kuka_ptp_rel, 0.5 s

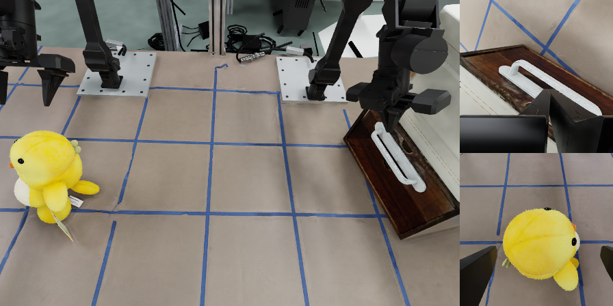R joints 1 71 73 -44 0 0, 353 -371 286, 74 1 -67, 2 -100 0, 86. L joints -2 86 90 -67 -17 57, 350 416 253, 44 28 -85, -69 -50 -52, 0. Camera 728 45 690, -55 2 -83, -3 100 4

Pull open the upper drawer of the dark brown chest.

R: GRIP(86.0)
L: PTP_REL {A1 0.26, A2 6.00, A3 5.43, A4 -7.47, A5 -2.57, A6 6.62}
